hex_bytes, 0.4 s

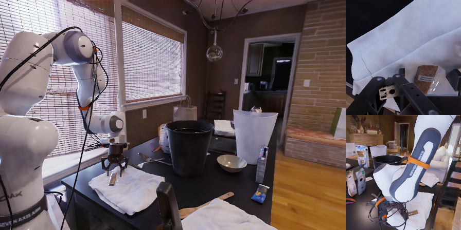R -308 506 814, 0 93 -37, 95 11 28, 61. Camera 524, 0 20 98, 100 -1 0

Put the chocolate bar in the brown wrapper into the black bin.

8008008008008008005A2
